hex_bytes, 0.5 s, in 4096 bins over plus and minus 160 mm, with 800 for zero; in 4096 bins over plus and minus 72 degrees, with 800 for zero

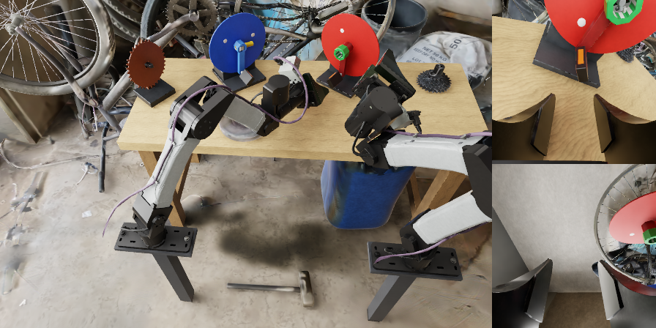R 289 538 719, 58 -13 81, -31 88 36, 60. L 178 746 876, 69 2 72, 63 -50 -59, 51. Camera 1332, -5 78 62, 100 6 0

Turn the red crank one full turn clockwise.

80080080080080080050B7FF7FF803800800800671
